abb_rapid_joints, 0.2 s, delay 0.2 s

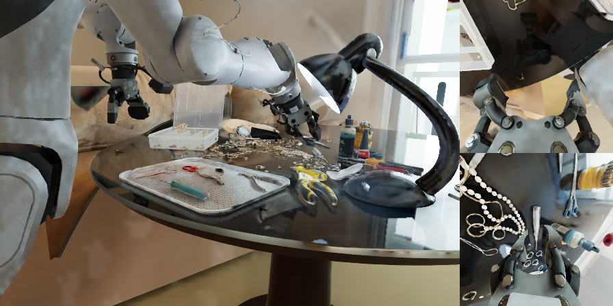R joints -42 -94 73 -54 -120 -30 58, 629 -151 46, 56 -11 -82, 67 -53 53, 23. L joints 5 -41 18 -132 13 32 -66, 218 134 94, 0 -7 -100, -80 -60 4, 120. Camera -97 -686 198, 62 76 -21, 78 -63 1
T_ROB_R: MoveAbsJ [-42.1,-94.4,73.4,-54.3,-120.0,-30.3,58.0], vmax, fine, tool0;
T_ROB_R: g_MoveTo 23.2;
T_ROB_L: MoveAbsJ [4.5,-41.0,17.8,-132.1,13.3,31.9,-66.4], vmax, fine, tool0;
T_ROB_L: g_MoveTo 120.1;

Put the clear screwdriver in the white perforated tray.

T_ROB_R: MoveAbsJ [-38.7,-93.8,74.0,-46.7,-119.0,-29.8,50.8], vmax, fine, tool0;
T_ROB_R: g_MoveTo 22.1;
T_ROB_L: g_MoveTo 120.6;
